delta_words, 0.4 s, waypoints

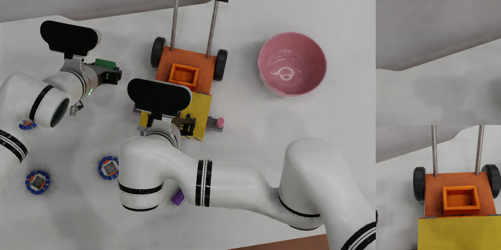R -27 855 240, 10 87 49, 98 -1 -19, 46. L -177 890 355, 10 87 49, 98 1 -22, 42. Camera 975, 0 97 25, 100 0 0

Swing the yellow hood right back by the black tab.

R left 1 down 12 away 7 cw 1 tipleft 1 close 1 L left 4 down 22 near 1 tipaway 0 close 42
